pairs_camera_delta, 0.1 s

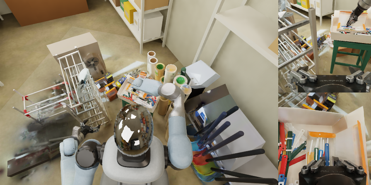R -38 -41 1511, -12 9 99, 47 -87 14, 19. L -335 222 1205, 26 -32 91, 95 27 -17, 104. Camera 1708, 1 -56 -83

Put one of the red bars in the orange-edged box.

R: position x=-1 y=-1 z=-1 rotation rx=+0.1 ry=-0.2 rz=+0.0 grip=+8
